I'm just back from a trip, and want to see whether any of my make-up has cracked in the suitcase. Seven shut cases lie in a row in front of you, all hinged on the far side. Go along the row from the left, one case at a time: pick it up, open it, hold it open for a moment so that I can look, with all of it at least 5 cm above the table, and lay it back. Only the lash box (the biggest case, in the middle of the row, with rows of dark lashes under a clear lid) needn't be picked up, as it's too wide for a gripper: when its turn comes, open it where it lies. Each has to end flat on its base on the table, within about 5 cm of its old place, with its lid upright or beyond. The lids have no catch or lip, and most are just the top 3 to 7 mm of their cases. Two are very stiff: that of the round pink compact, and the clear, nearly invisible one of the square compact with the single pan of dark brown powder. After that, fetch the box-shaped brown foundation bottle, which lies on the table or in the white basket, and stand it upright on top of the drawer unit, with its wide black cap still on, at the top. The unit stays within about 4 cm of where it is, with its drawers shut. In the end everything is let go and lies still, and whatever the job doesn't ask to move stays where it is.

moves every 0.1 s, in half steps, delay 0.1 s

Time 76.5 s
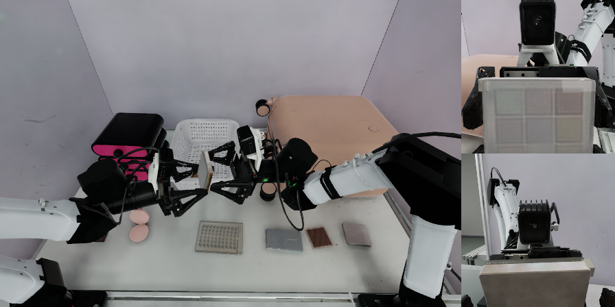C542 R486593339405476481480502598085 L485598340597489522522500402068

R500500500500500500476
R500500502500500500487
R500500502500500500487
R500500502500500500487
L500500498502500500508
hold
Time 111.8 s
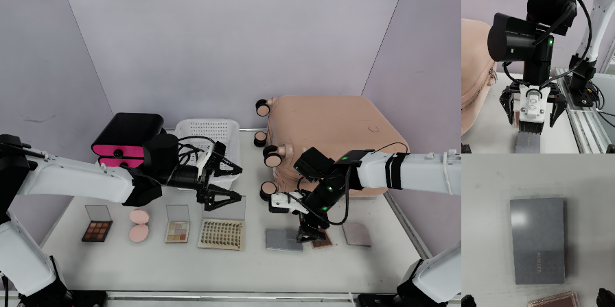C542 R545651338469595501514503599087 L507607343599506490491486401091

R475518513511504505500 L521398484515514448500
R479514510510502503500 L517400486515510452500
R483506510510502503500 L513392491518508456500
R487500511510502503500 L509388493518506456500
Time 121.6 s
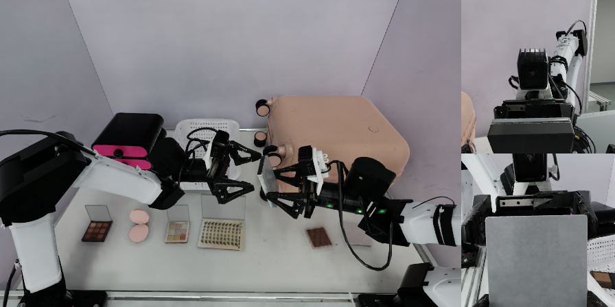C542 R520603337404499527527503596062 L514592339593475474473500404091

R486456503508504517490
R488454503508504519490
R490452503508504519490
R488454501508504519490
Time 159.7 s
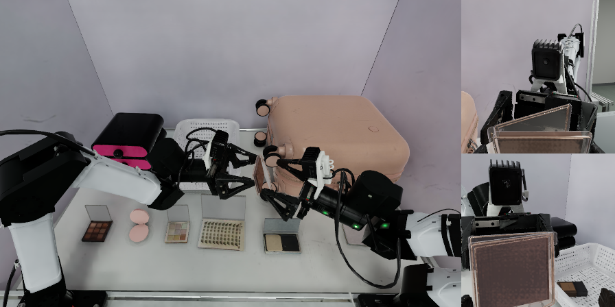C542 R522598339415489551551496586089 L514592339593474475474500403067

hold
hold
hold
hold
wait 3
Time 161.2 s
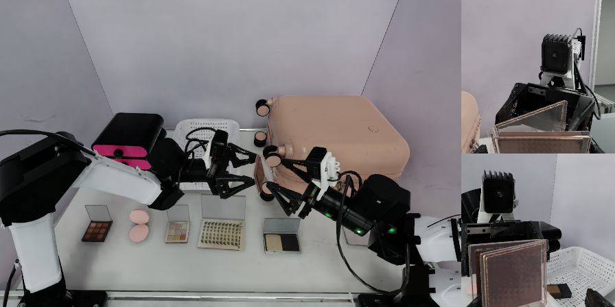C542 R525594340420487559560491579069 L514592340594473477476500403067

R529500525492482501487 L497502492502506502490
R527500527488470503475 L497500492502506502490
R527498527484464504483 L497498488502508502490
R516498521484458504473 L497496486502508502490
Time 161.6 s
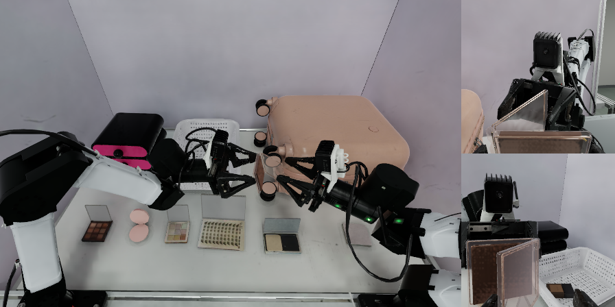C542 R529595342414488550551492586046 L514593341594474479478499403067

R503494514482452504483 L497494486504508500490
R494490505484450506476 L497490488504506498490
R492488501484450506486 L497490488504506498490
R496486498488466505491 L499488488
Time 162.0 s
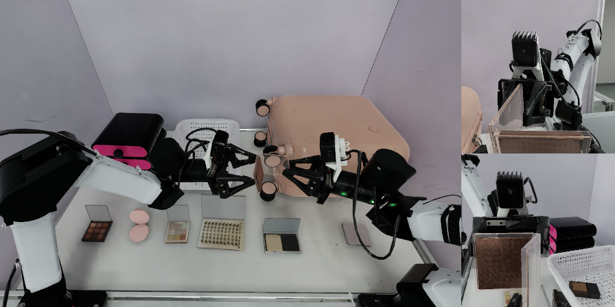C542 R530596344405491529529500596016 L514593341594475477476499403067

R500482504492482505500 L499488488
R505480510496496504500 L501488492
R506478518 L502488498
R507480529494496505488 L502488502
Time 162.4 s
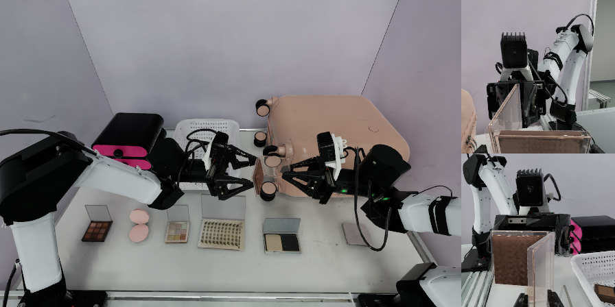C542 R528597341401491515514503599012 L514593339593476473473500404067

R508482537492486505488 L502490504
R506486536490478505492 L503492506
R499490514492478503500 L503494508
R498488504494486503500 L502494502
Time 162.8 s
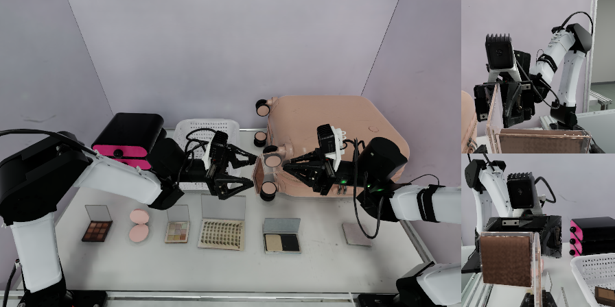C542 R530596345401490511511505599004 L514593340593475474473501404068

R500488500496494502500 L502494500
R500488502 L502494500
R498488502 L500494502
R498488502 L500494502
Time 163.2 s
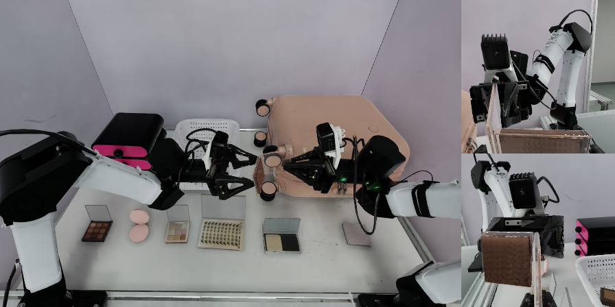C542 R530596346401490507506507600004 L514593340593475475474500404067

R498488502 L500496502
R498490502 L500496502
R500492502
R500494500
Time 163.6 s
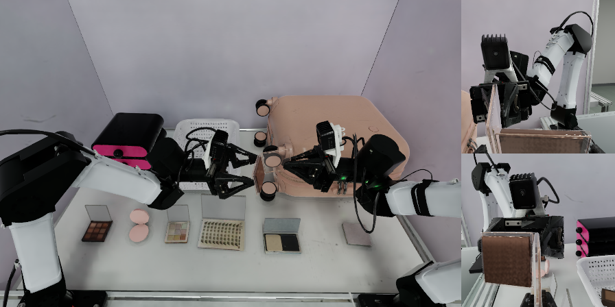C542 R530595346401489506506508600004 L514592340593474475474499403067

R500496500
hold
L500504500
L500504500
L500504500500500500525
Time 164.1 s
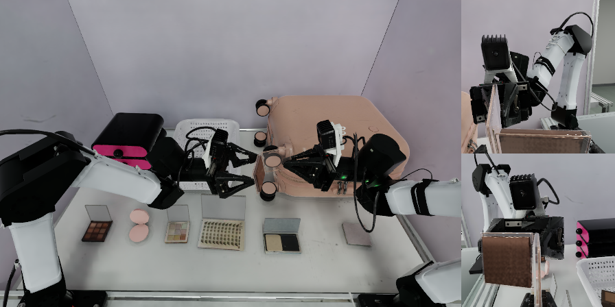C542 R530595346401489506505507600004 L514591340593474475474500403067

L500504500500500500525
L500506502500500502520
R498506498 L503506512496494502500
R500508502 L502504518496492502500
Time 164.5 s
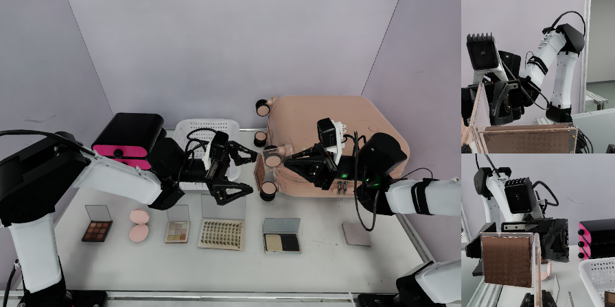C542 R530594346401488505504509599004 L514591337592474471471502404091

R500508502 L502504518494492503500
R500506502 L486508521494494503500
R500506502 L470512525494494501500
R520506498499508494497 L470510523496494500500
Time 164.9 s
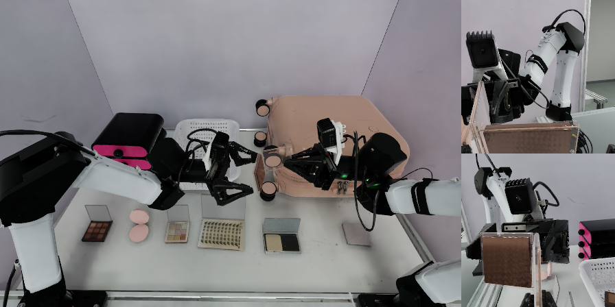C542 R530594346401488505504509600004 L514592337592475471471502404091

R537504492497516492497 L474510517496494500500
R557512488494526484497 L481508508
R567526489490536477497 L484504502
R566554495483540468497 L486504501
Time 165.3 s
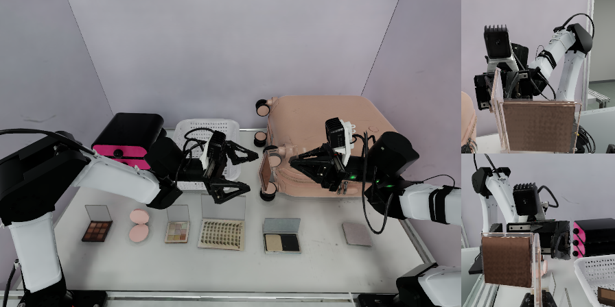C542 R534591344401491511511506599004 L512592339593475473472502404091

R560580500474540460497 L486506503
R559604504469538453497 L488506505
R557610506467536449497 L493502507
R557604502468530445497 L495498507
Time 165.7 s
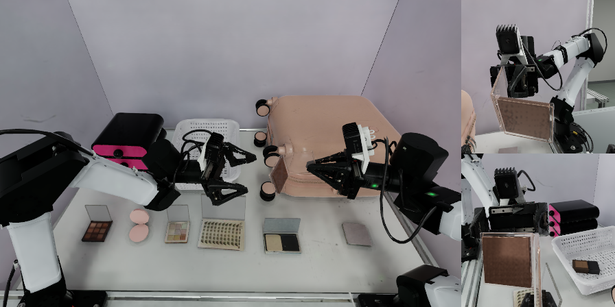C542 R542594342404502528528506596004 L511593339593475473472501404091

R556588498472524444497 L498498502
R556580492476516444497
R555580488476512444497
R553580485476504444497
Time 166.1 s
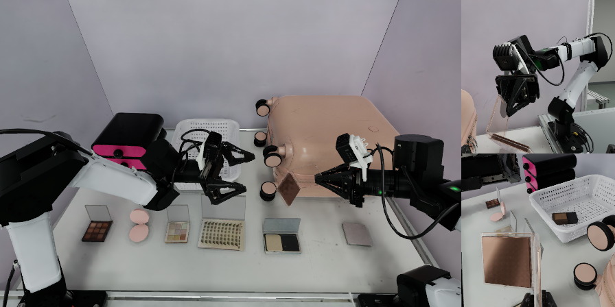C542 R550606343414531540545508589004 L510593339593475474473501404091

R551576483475500446497
R551572483475494448497
R548568481475490450497
R544566482475484452497
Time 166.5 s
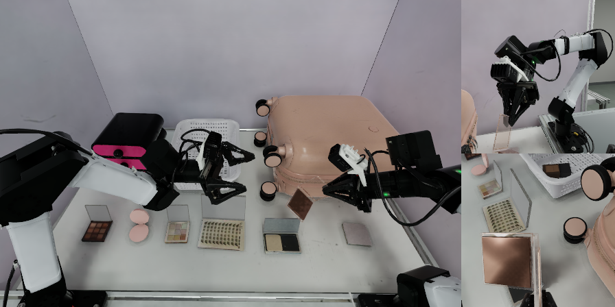C542 R558617342429560537549505587004 L510593339593475474473501404091

R542562482475478454497
R538554482476474458497
R537554484474472460497
R531554485472468465497
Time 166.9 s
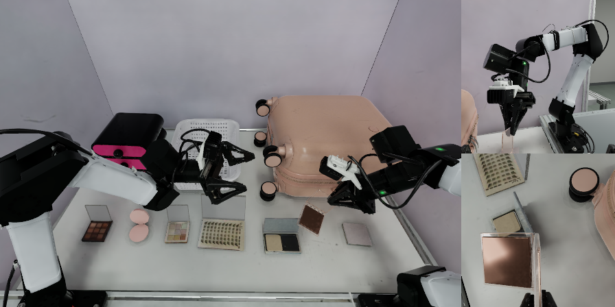C542 R564627342443579522542505591004 L510593340593474474474501404091

R527552485473464467497
R521548486473462471497
R517546488473460473497
R511556489478468482497
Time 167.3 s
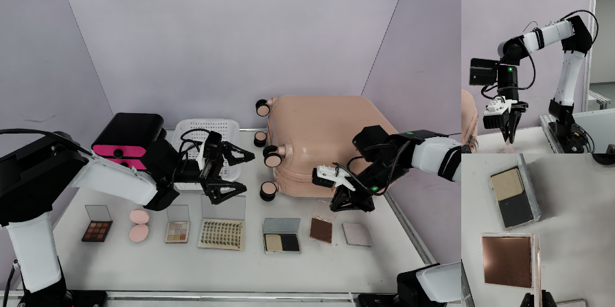C542 R568635342457590503529511595004 L510593340593474474474501404091

R507568489483476490497
R507570487490486497497
R503572488494492503497
R503564492494496505497
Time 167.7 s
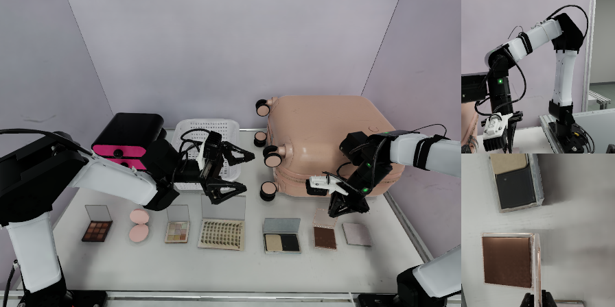C542 R570644343465593492519515597004 L510593340593474474474501404091

R502556498494498505497
R502544500497500506497
R499540494495502507497
R501534488494502505497
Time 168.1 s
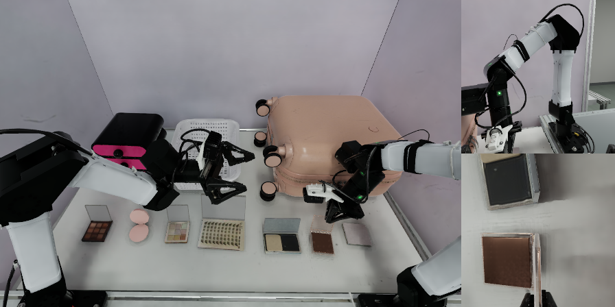C542 R570652343466594492516515598004 L510593340593474474474501404091

R501530486492502505497
R500524484492502505497
R500520482490502505497
R500516480490502505525
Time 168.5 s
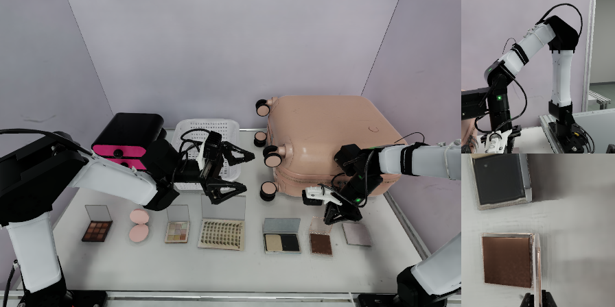C542 R570655344465594493516514598004 L510593340593474474474501404091

R500514480490502505525
R502512478490502505521
R502512478488502505500
R502512476488502505500
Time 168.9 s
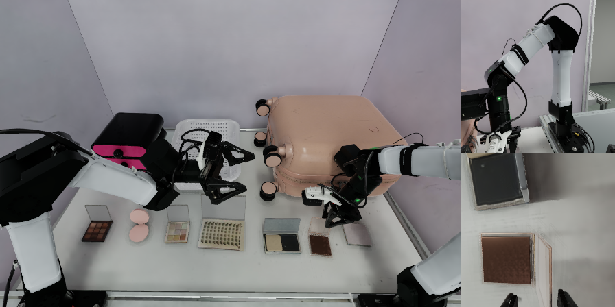C542 R570655344465594493516513598028 L510593340593474474474501404091

R500508480490502505500
R496502484492502505528
R493494491494500505528
R493482495496500504518
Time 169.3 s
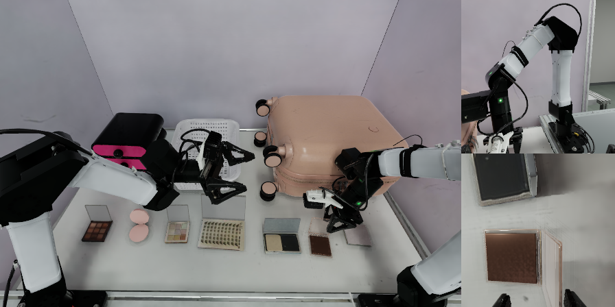C542 R571657342465593491517516597047 L510593340593474474474500404091

R496474496
R500456502
R501438510
R522424516510500503500
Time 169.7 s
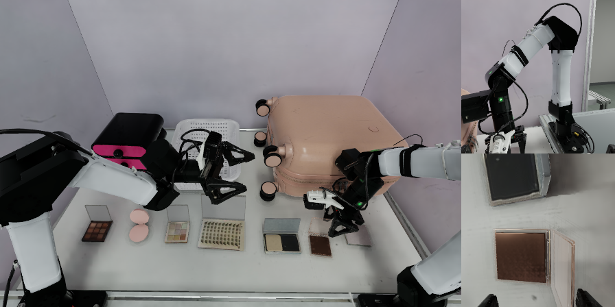C542 R571656341465593487517520597055 L510593340593475474474500404091

R542420514516498502500
R569442503518498500513
R580464498518498498513
R572482495516498496508
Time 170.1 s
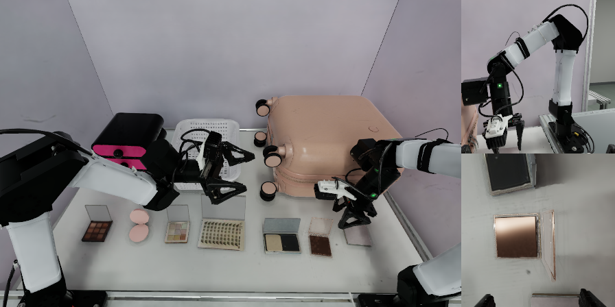C542 R576648343463593493519515597060 L510593340593475474474500404091

R569504489516496494511 L506498499
R565518485513494493511 L512496497
R559522488513494493507 L516494496
R554522497513494493511 L518492498
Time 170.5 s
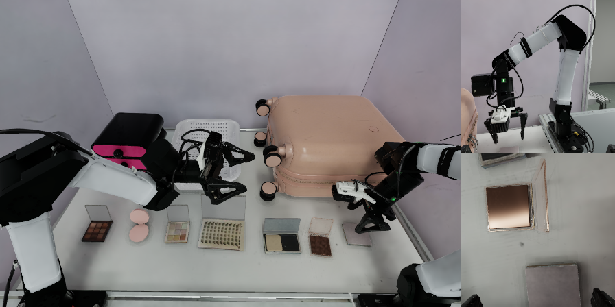C542 R588648341462592499521510597078 L511593340593475475474499404091

R547518503515494490510 L520488496
R539516504515494490507 L522484496
R533514505513494489500 L520482498504500496500
R527510505511496489500 L518480500505500493500
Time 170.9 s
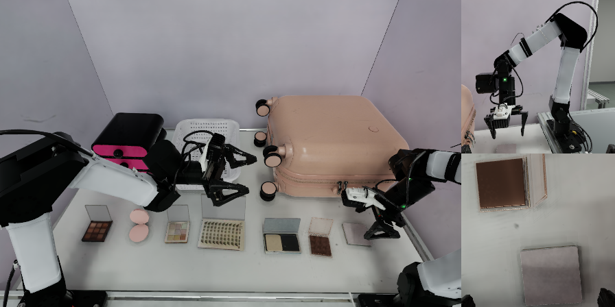C542 R594652340462592502521506597088 L512594339594476475474497404091

R527506505509496489500 L514482503505500493500
R527506505509498491500 L514484503506500495500
R528506503507498491500 L512486503506500495500
R526508501507498491500 L512488503506500495500
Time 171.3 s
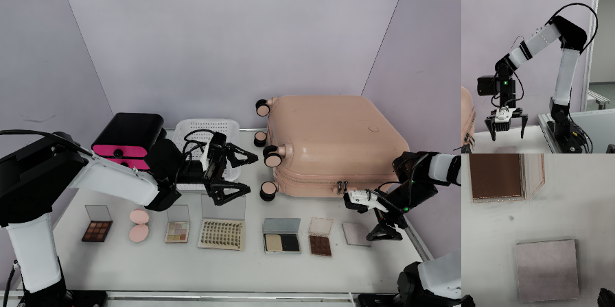C542 R596653340463593505520503598088 L512593339594476475473498404091

R522508502505498491500 L510492501
R518506502503498492500 L508502501
R514502503503498492500 L506508501
R512502501501498492500 L502506502
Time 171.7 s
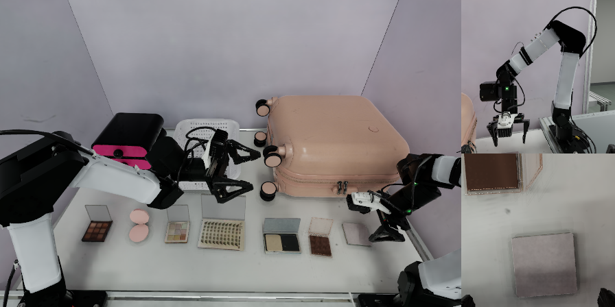C542 R598654340463593507520501598088 L514591339593475474473501404091

R510502501501500492500
R510502501501500492500 L500496500
R510502501501500492500 L500496500
R510500499501500494500 L498496500
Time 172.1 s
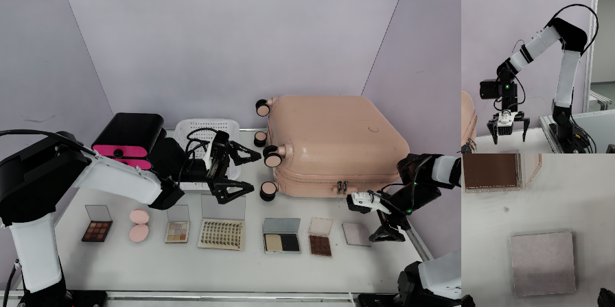C542 R598654341464593507520500598088 L514592339593475474473500404091

R508500499
R504498500
hold
hold
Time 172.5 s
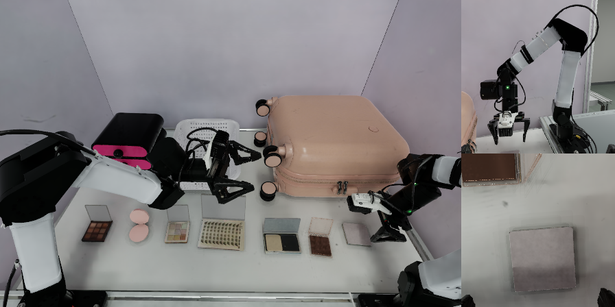C542 R599655340466594507520500598088 L514592339593475474474500404091

hold
hold
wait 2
R500518504500498500500
R503534506500496500500
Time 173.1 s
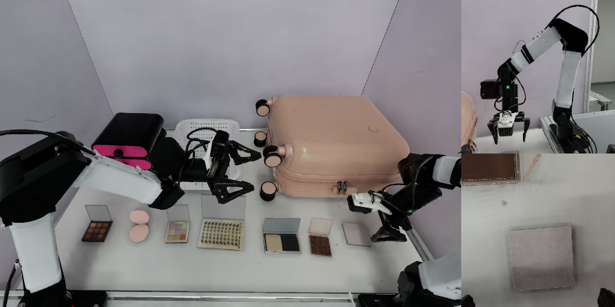C542 R599654341467594508520499598088 L514592339593475474474501404091

R505552508498492500500
R505560508498492500500
R505556510500492500500
R505546510502494500500
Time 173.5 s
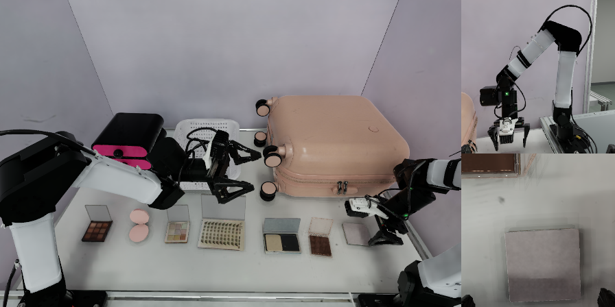C542 R599661340466594505517501599088 L514592339593474474474501404091

R505538510
R505532508
R502530504
R502524504500498500500
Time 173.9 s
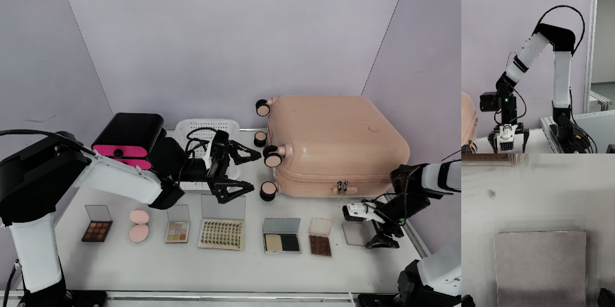C542 R600666341466594505514499599088 L514592339593474474474501404091

R502524502
R502524502
R500524500
R500518498
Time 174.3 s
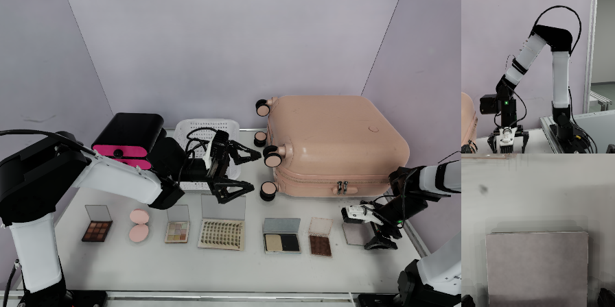C542 R600669342466594506514499599088 L514592339593474474474501404091

R500512498
R500508498
R500508496
R500508496
